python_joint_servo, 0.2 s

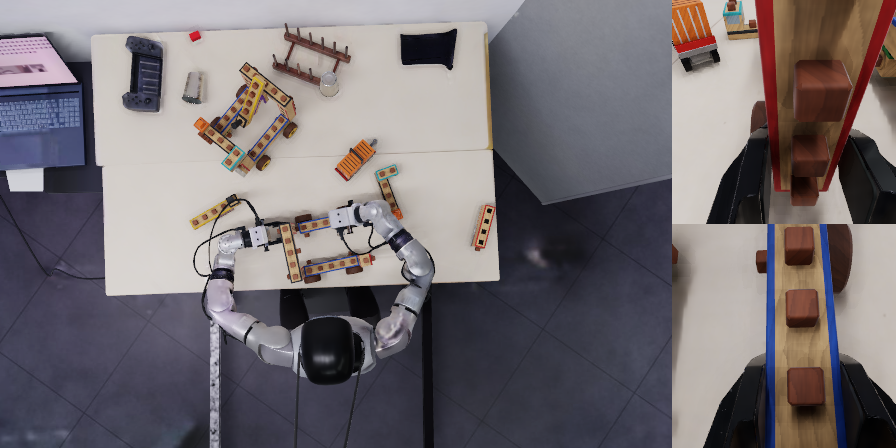R joints -73 -41 66 26 36 8 62, 314 -24 60, -8 69 -72, 99 13 1, 31. L joints -53 62 -73 34 -70 -32 -67, 299 109 80, 14 -95 -27, -99 -14 -2, 31. Camera 240 -24 1505, 5 -1 -100, -9 -100 0
right.servo_j([-1.267, -0.713, 1.159, 0.462, 0.632, 0.144, 1.076])
right.gripper.move(0.031)
left.servo_j([-0.917, 1.081, -1.280, 0.595, -1.229, -0.553, -1.162])
left.gripper.move(0.031)

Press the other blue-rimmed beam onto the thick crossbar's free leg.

right.servo_j([-1.266, -0.698, 1.157, 0.454, 0.636, 0.155, 1.062])
right.gripper.move(0.000)
left.servo_j([-0.916, 1.081, -1.280, 0.590, -1.228, -0.555, -1.161])
left.gripper.move(0.000)
